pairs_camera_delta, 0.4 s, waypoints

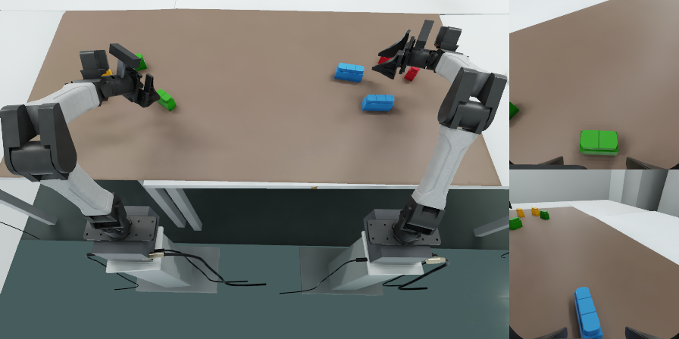R 421 -366 1024, -87 -33 37, 46 -82 35, 66. L -339 -247 966, 50 -35 79, 79 56 -25, 73. Camera 860, 0 -44 -90

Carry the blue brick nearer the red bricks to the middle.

R: position x=-3 y=+9 z=+24 rotation rx=-2.8 ry=-3.0 rz=-1.3 grip=+1 | L: position x=+2 y=+16 z=+21 rotation rx=-2.4 ry=+1.5 rz=+1.6
